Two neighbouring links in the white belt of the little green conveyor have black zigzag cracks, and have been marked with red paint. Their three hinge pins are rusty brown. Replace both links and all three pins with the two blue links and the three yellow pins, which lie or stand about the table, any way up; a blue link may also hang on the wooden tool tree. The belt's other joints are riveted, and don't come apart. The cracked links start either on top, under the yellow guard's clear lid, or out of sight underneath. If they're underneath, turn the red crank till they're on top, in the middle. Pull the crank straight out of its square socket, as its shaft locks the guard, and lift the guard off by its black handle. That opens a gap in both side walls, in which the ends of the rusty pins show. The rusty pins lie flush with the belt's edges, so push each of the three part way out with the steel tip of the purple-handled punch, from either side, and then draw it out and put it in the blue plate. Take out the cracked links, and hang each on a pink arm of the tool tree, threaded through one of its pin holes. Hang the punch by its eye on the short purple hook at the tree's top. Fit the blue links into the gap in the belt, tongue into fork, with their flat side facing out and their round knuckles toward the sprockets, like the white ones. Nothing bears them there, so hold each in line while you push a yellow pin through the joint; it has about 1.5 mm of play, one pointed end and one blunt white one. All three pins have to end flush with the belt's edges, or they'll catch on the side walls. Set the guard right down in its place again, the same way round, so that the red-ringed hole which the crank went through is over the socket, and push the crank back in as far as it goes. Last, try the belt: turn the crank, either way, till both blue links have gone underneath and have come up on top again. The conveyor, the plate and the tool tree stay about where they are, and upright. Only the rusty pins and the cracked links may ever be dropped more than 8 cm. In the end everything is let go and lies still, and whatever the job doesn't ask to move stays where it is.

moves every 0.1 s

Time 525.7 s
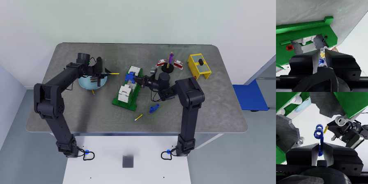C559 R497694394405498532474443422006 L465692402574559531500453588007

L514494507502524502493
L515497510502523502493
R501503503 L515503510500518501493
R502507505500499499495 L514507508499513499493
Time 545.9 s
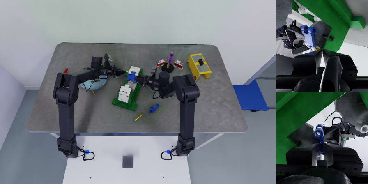C559 R499704401405500530475443422006 L486701412593530520469541586000

R502500502 L498498501
R502500502 L498498501
R502500502 L498498501
R502500502 L498500501
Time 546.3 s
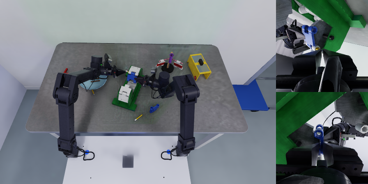C559 R499704401405500530475443422006 L485701412594529519469541586000

R502500502 L498500501
R502500502
R502500502
R502500502
R502500502
R502500502
R501500501
hold
R501500502
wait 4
R501499502
R501498502
L503499499
L506499499
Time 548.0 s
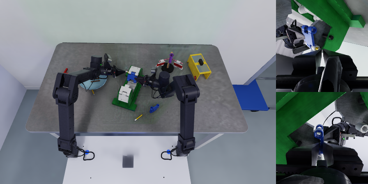C559 R499704402405500530475443422006 L485701412594529519469541586000

L506499499
L507499498
L507500498
L507500498
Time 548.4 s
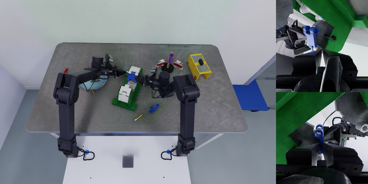C559 R500704402405500530475443422006 L487701411594529519470541586000

L507500498
L508500498
L507500498
L508500496
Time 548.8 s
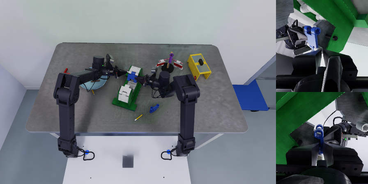C559 R500704402405500530475443422006 L488701411594529519470541586000

L510500496
L510500496
L506501498
hold
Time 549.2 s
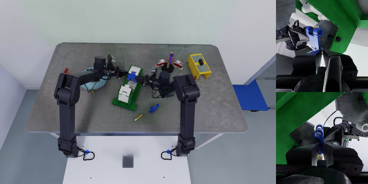C559 R500704402405500530475443422006 L491701410594529519470541586000

hold
hold
L500500502
L499500505
L502500503
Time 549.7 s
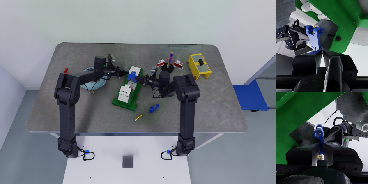C559 R500704402405500530475443422006 L491700410594529519470541586000

L505501501
L504501501
L504502501
L504502501
L504502501
L504502501
L504501501
L504501501
L504502500
L504502500
L504501500
L492500505
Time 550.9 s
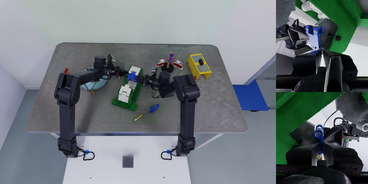C559 R500704402405500531475443422006 L491700410594529519470541586000

L481499509
R500501499499500500519 L482485507500499501540
R501501499500500500519 L488471500500499501540
R501501500500500500513 L497460495500501501532
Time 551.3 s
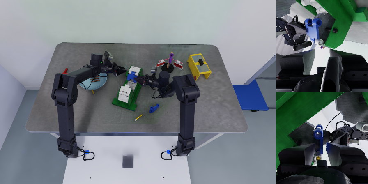C559 R499704402405500531475443422022 L487693412593530521468541586035

L498473497501501501513
R508500498 L500479492499500503500
R515500496 L504477486498499504500
R517499495 L507467484500500504500
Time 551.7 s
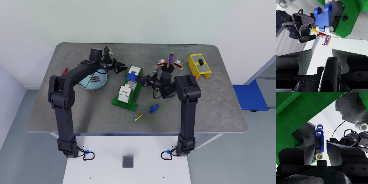C559 R503704401405501531474442423023 L489683409592534521466539586043

R520498493 L510475482502500506500
R522499491 L510490478500499509500
R515499495 L512500474500498510500
R505498498 L512504474500498510500
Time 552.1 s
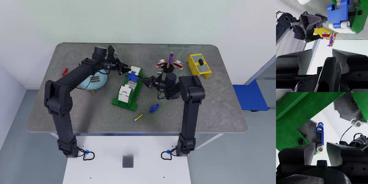C559 R509704399405501531474442422023 L494678400588543522462534586043

L513505475501498509500
L512506475501498509500
L512506476501498509500
L512505476501498509500
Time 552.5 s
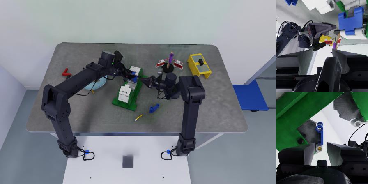C559 R509704399405500531474443422023 L501680390582553524457527586043

L512505476500498510500
L512505475500498510500
L512505475500498509500
L511505476500497509500
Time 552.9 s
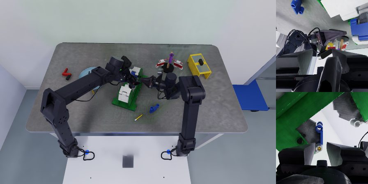C559 R509704399405500531475443422023 L508682379574562526453521586043

L511505476500497509500
L511506476501497510500
L511506476501498510500
L512505477500498509500
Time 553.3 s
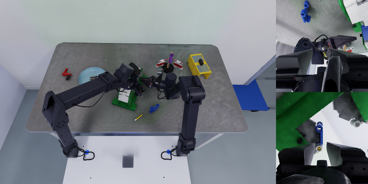C559 R509703399405500531475443422023 L514684369565571527450513586043

L512504478500497508500
L512508477500497509500
L510513479500497509500
L509516481501497509500
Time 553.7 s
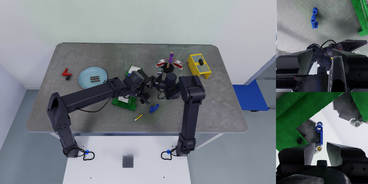C559 R509703399405500531475443422023 L520688359557577529447506585043

L508520484501497507500
L507523486500498506500
R509501500 L505526491500498504500
R517501501 L504528494500498503500
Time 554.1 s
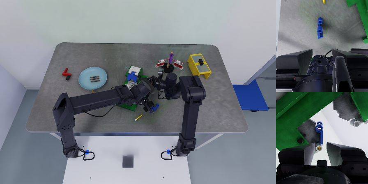C559 R511704399405500531475443422023 L523697353550581530446502584043

R521500502 L503526498
R517500501 L502522500500499501500
R513500499 L501518501
R507501499 L501510501
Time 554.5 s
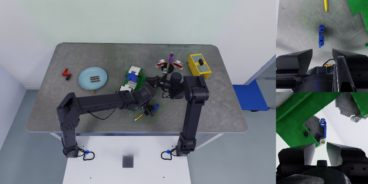C559 R517703399405500531475443422023 L524706352548582530446501584043

R506501500 L501508502
R506501500 L500508502
R508501501 L499510501
R506500501 L500508501500499501500
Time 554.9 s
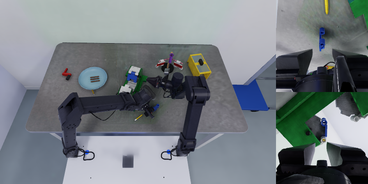C559 R519704399405500531475443422023 L524709352548582531446500584043

R506500500 L500507501
R506500500 L500507501
R506500501 L500507502
R504500501 L499506502
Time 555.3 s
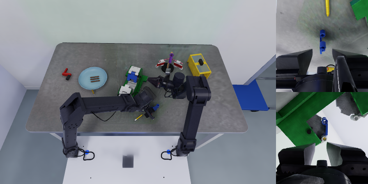C559 R521704399405500531475443422023 L525712351548582531446500584043

R502500500 L499503502
L499501502
L499500502
L498500502
L498501502
L498501502
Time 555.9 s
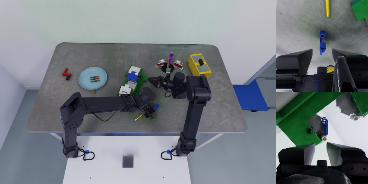C559 R522704399405500531475443422023 L525712351548582531446500584043

L499500502
hold
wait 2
L503505502
L507511504
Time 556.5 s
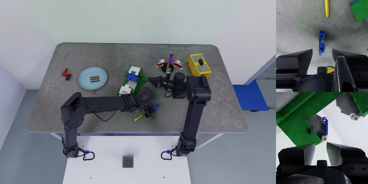C559 R522704399405500531475443422023 L525714352547583531445500584043

L509514506
L510512506
L510511506
L510512506
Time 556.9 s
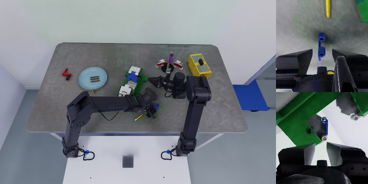C559 R522704399405500531475443422023 L528719354547583531445500583043

L506508504
L503502501
L502498500501500499466
L502499500500500499466
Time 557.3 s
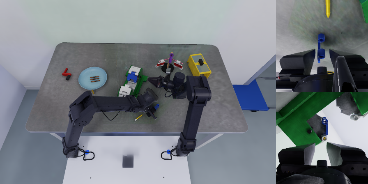C559 R522704399405500531475443422023 L529721355547582532444500583024

L502499499500501499479
L501499499500501500492
L501499499500501500492
L501500499500500500492
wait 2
L500492500
L500484500
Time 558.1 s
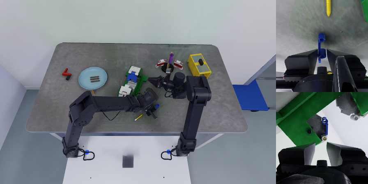C559 R522704399405500531475443422023 L529719355547582531445500583017

L499479500
L499478499
L499488499
L499496499
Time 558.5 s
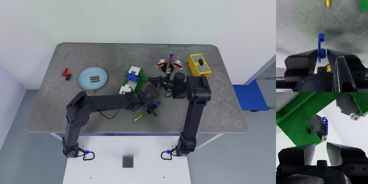C559 R522704399405500531475443422023 L530713355548582532445500583017

L498500499
hold
hold
hold
L491493495500500499490
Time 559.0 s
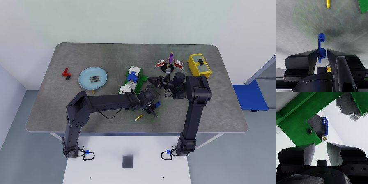C559 R522704399405500531475443422023 L529713355547582531445500583017

L482487490499500498490
L479482490497499495490
L478482491496498494490
L475480497493496489490
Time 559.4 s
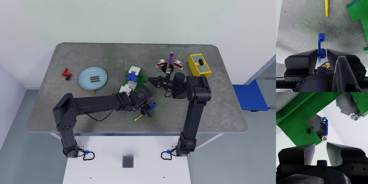C559 R522704399405500531475443422023 L520706351551581529443506582017

L474477500490495485490
L483482502492496488490
L487483504492496487490
L484484506490495485490
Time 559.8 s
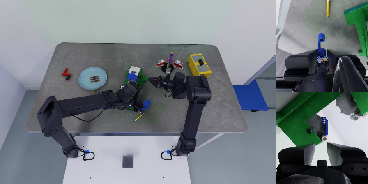C559 R522704399405500531475443422023 L511700352562574525440525576017

L482480511489494482490
L484479511489495481490
L485480511488495481490
L485481512488495481490
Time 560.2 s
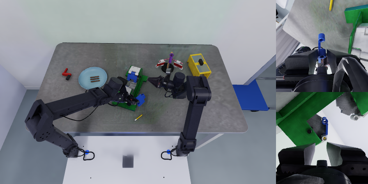C559 R522704399405500531475443422023 L504693356576562521442549565017

L485481512489495481490
L485480512489495481490
R493490492493499503500 L486479512489495480490
R485479484486499506500 L486480512489495481490
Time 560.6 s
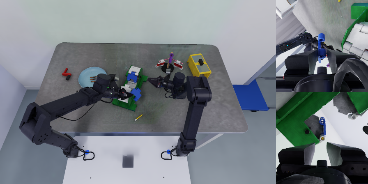C559 R520701397405500530477438425023 L497687361586546521451570551017

R487483488489499506500 L492486507493497487490
R487483489488500506500 L491486508493497487490
R485480485483500507500 L488484510492496485490
R487482489488500506500 L491487509494497488490
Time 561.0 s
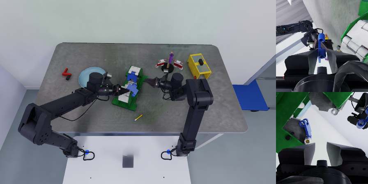C559 R515694391404497528484426435023 L492683365592533522460583540017

R488482489488500507500 L492485509494497487490
R486480486484500508500 L488484511492496485490
R488482489489500506500 L490488509494497489490
R488481489487500506500 L491487508494497488490
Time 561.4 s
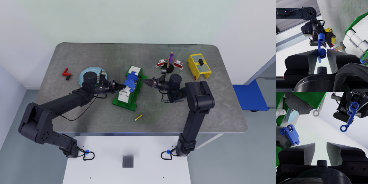C559 R510687385404494527490415447023 L489679369594521525472591530017

R485479486483501507500 L488486511492496485490
R487483489488500506500 L490488509494497488490
R489486491488500506500 L491487508495498489490
R489485490487501506500 L491487507494498488490
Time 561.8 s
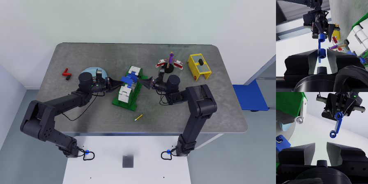C559 R505681380404492527497408462023 L485676373595509529485597520017

R488481488489500506500 L490489508494497489490
R494489495492501504500 L494491504497498493490
R495493497493501503500 L497495501499500497490
R494492496493501503500 L499498500
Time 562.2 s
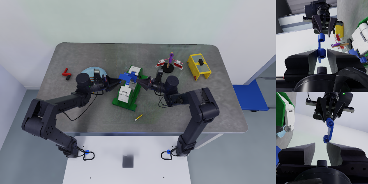C559 R502676377404490527502404471023 L483673374595503531492599515017

R493490495493500503500
R495492496494501503500
R496495497495501502500
R496494498496501502500
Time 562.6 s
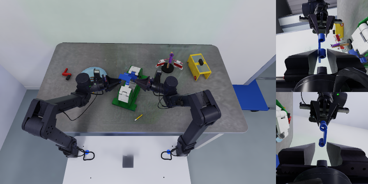C559 R500674375404489528504403477023 L483673374595503531492599515017

R496494498496501502500
R496494497495501503500
R498496499496501502500
R499497500
